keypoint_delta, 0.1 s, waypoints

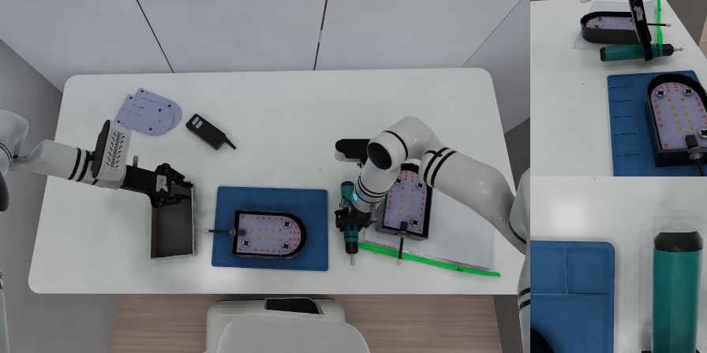R 175 819 119, -3 97 -24, 100 3 0, 32. L -194 708 180, 71 71 -4, -6 0 -100, 21. Camera 852, -3 96 29, 100 3 0

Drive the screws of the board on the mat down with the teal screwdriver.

R499504497533502500469500500 L500500500501500496500500505
